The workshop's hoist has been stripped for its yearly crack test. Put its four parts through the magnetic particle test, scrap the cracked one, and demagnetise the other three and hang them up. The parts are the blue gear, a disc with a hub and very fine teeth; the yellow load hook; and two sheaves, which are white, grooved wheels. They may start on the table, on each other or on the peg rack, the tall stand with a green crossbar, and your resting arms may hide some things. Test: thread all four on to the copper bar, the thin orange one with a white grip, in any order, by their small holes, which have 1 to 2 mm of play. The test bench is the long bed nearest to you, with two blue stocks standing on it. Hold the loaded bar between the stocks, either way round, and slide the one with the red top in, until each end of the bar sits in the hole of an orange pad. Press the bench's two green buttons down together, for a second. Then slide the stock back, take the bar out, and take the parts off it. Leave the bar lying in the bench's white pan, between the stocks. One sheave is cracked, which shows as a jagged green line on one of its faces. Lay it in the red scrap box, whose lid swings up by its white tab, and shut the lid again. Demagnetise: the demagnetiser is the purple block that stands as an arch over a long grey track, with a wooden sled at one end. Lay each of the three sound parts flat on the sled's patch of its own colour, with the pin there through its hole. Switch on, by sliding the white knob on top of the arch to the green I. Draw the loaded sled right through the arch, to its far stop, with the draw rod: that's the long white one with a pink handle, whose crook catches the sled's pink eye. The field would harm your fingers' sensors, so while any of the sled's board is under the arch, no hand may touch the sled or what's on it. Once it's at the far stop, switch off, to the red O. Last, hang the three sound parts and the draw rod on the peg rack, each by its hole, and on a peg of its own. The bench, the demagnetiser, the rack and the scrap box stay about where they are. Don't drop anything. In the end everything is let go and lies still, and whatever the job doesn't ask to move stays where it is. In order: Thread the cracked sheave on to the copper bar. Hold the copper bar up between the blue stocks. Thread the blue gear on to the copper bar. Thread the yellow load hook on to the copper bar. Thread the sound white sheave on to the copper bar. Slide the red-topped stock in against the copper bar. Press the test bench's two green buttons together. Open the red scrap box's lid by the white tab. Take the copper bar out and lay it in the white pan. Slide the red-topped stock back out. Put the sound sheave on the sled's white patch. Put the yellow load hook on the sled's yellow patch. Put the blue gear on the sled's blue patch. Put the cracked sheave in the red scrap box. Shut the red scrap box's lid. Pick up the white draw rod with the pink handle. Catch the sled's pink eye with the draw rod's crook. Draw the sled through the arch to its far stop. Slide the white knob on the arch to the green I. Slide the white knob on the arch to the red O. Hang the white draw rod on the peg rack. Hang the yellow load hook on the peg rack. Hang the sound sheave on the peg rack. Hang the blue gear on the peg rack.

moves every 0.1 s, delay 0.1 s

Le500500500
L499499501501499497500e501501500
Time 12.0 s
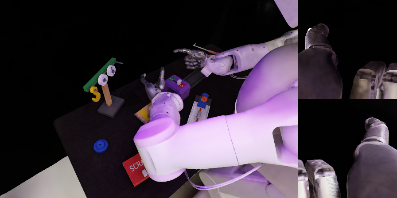C548 R541623436404483479527438426094e665594417 L511635410528494596424560526095e511590292

L497497502501497492500e502503500
L497496503502496489500e502504499
L496495504503495486500e503506499
L495494504504494483500e504507499
L494495504504493480500e505508498
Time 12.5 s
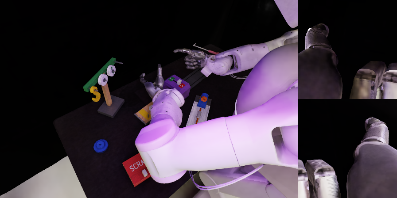C548 R541623436404483479527438426094e665594417 L508633412518485597435573523095e513592291

L493494504505492478500e505509498
L493493503506492475500e506509498
L492493502506492473500e506510497
L491494502507491472500e507511497
L490493501509490470500e508511497
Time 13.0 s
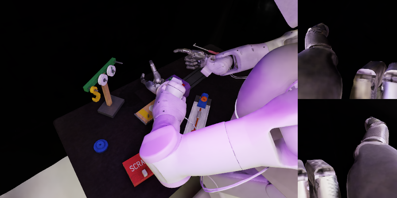C548 R541623436404483479527438426094e665594417 L503628414488471595476594526095e516597289

L490492499510491469500e508511495
L489493497510491469500e509511494
L488493496511490468500e509512494
L488493495512490467500e510511494
L487493494513491467500e510511493
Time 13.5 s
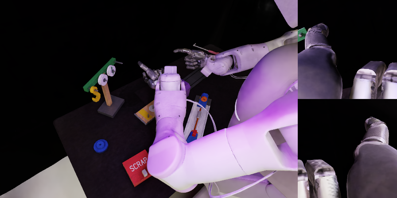C548 R541623436404483479527438426094e665594417 L497624412455469584522587544095e520603287

L485492492514491468500e510511493
L485492490514490469500e510510492
L484492488514490470500e510510492
L483492486514490471500e511510492
L483492485515491472500e511509492
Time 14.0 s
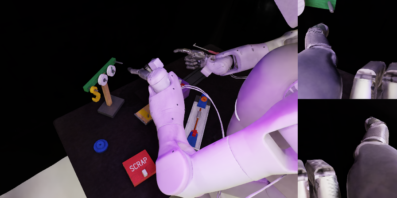C548 R541623436404483479527438426094e665594417 L487619406424487564554542573095e527609283

L483492484515491474500e510508492
L483493483514491476500e510507492
L484493483513492477500e509507493
L484494483512492479500e509506493
L485495483512492482500e508505493
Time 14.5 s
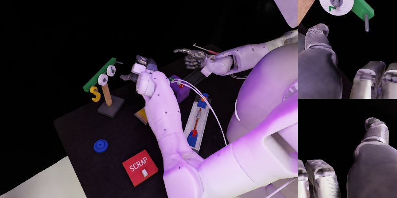C548 R541623436404483479527438426094e665594417 L478615397414510549549495587095e532613279

L487495484511493484500e508505493
L488495485509495486500e507504494
L490496487507496489500e506503495
L492498489506496491500e505502496
L495499492505497494500e503502497
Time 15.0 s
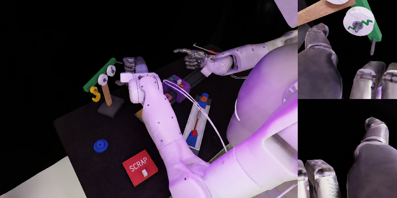C548 R541623436404483479527438426094e665594417 L471613389413523543536469588095e535615276

L497499496503499497500e502501498
Le500500500
hold
hold
hold
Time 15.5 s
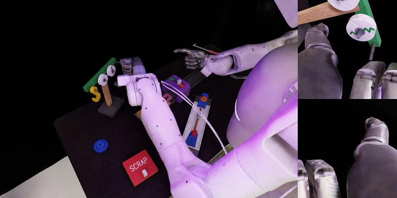C548 R541623436404483479527438426094e665594417 L471612388413524543534466588095e536615275

hold
L497500501501499501467
L494500502502499502467
L495500502501500501490
L495500502501500501500
L494500502502499502500
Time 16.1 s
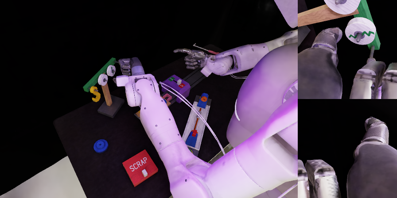C548 R541623436404483479527438426094e665594417 L468612388412522543534465587061e535615276

L495500502
L497500501501500501500
L497499501
L496500502
L496499502501500501500
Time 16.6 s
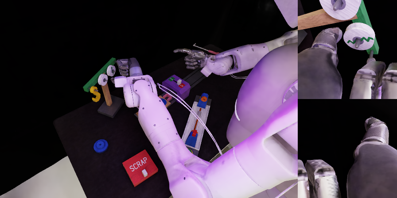C548 R541623436404483479527438426094e665594417 L466613389412519543534464587061e535615277

L497500502
L497500502
L498499501
L498499501
L497500501
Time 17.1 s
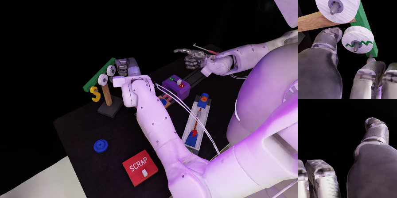C548 R541623436404483479527438426094e665594417 L465613390411518543534463587061e534615278

L497500501
L497500502
L497499502
L498499501
L498500501
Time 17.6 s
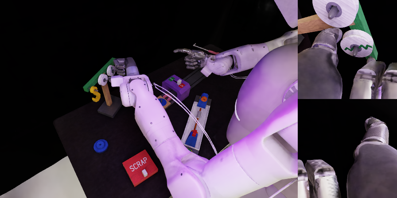C548 R541623436404483479527438426094e665594417 L463613390411518543534463587061e534614279

L498500502
L499499501500500500460
L500499500500500500460
L500500500500500500460
L500500500500500500460
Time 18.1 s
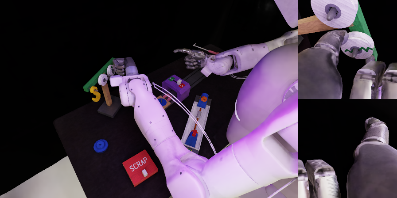C548 R541623436404483479527438426094e665594417 L462613391411518543534463587044e533614279

L500500500500500500460
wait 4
L501500500
L502500499
L503499499
L504499499
L500500500
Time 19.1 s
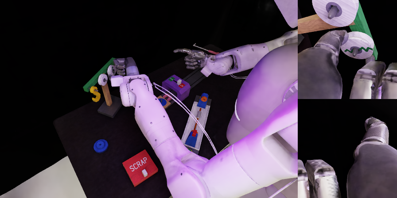C548 R541623436404483479527438426094e665594417 L463613390411519542534463587044e534614279

L500500500
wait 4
L499500500
L498500500
hold
hold
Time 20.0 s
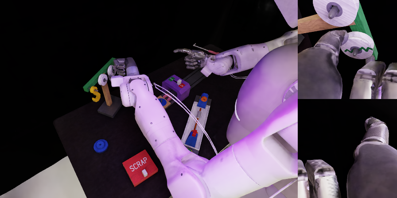C548 R541623436404483479527438426094e665594417 L463613390411519543534463587044e534614279

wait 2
L501500499
L503500498
L503500498
L503501498
L503501498
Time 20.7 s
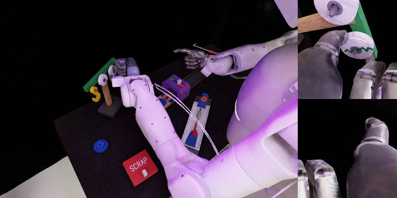C548 R541623436404483479527438426094e665594417 L464613390412518543534463586044e534614278

L503500499
L503500499
L503501498
L503501498
L503500498
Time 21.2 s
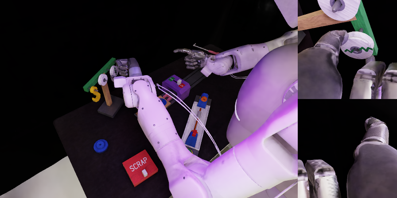C548 R541623436404483479527438426094e665594417 L466613389412518543534463586044e535615277

L503500498
L503500498
L503500498
L503500498
L502500498
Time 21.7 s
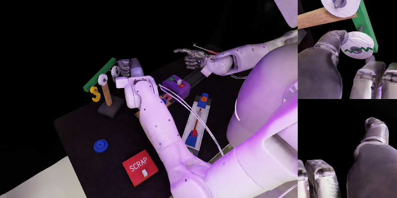C548 R541623436404483479527438426094e665594417 L468612388412518543534463586044e536615276

L502501498
L503501498
L503501498
L503501498
L503500498
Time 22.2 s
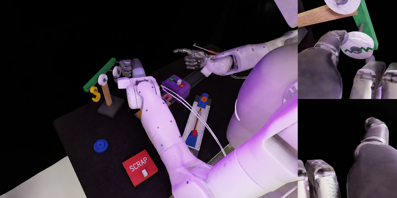C548 R541623436404483479527438426094e665594417 L469612388412518543534463586044e537616275

L502500498
L502501498
L503501498
L503500498
L503500498
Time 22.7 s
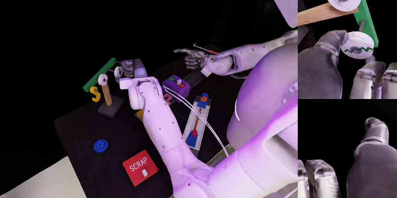C548 R541623436404483479527438426094e665594417 L471612387412518543534463586044e537616274

hold
hold
hold
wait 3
R500500500500500500460
R500500500500500500460
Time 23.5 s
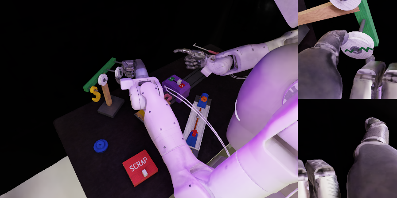C548 R541623436404483479527438426068e665594417 L472612386411518543534463587044e538616273

R500500500500500500460
R500500500500500500474
R500500500500500500492
hold
hold
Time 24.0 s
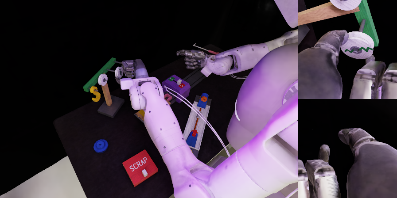C548 R541623436404483479527438426025e665594417 L472612386411518543534463587044e538616273

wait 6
R499500498501498499500e500499501
R496499491504494496500e501496502
R494498484507490492500e501492504
R495500480510487489500e502489505
R497504480513485487500e503487506
